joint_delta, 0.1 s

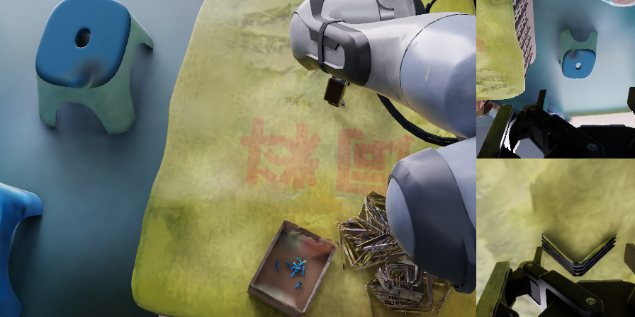R joints 20 46 -8 -88 9 133 -59, 680 -150 4, -2 0 -100, -92 39 2, 88. L joints 4 -63 7 -158 2 125 8, 349 361 394, 48 -1 -88, 1 100 -1, 88. Camera 70 3 950, 43 3 -90, 7 -100 0

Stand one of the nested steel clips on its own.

R498509501506500513498500
